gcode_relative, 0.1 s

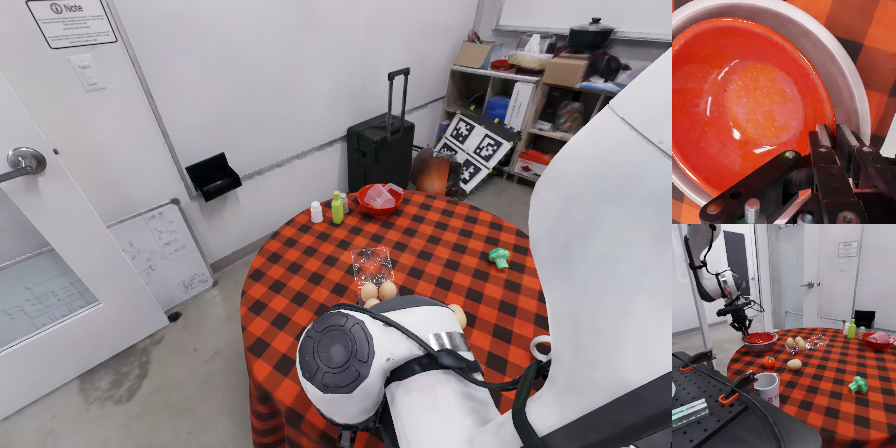R 514 291 85, 11 -20 -97, -49 84 -23, 7. Camera 366 445 674, 59 -51 -63, -69 -73 -5

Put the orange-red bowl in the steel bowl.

G91 G1 X0.0 Y0.0 Z0.0 A0.3 B-0.2 C0.0 S20.9
